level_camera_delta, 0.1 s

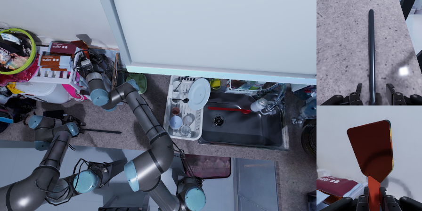R -383 852 495, -38 24 89, 92 7 38, 21. L -522 1227 131, 49 87 -5, -9 0 -100, 45. Camera 1472, 0 97 24, 100 0 0

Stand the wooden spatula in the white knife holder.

R501529502500500500479 L500500500500500500499
